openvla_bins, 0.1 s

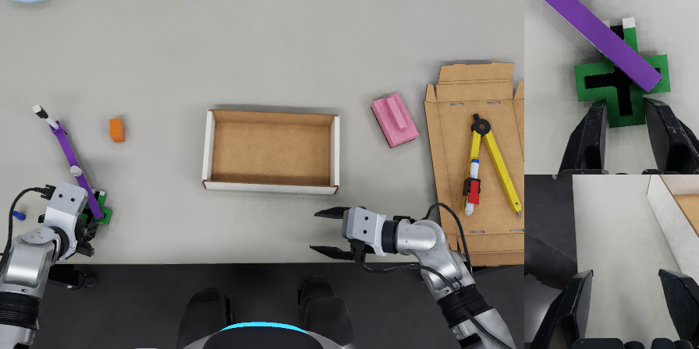R 93 93 887, -88 -2 47, 17 -95 27, 50. L -304 87 936, 13 -15 98, 95 30 -9, 27. Camera 938, 0 -28 -96

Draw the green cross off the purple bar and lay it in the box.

128 128 128 128 128 128 153 128 131 127 128 124 119 0
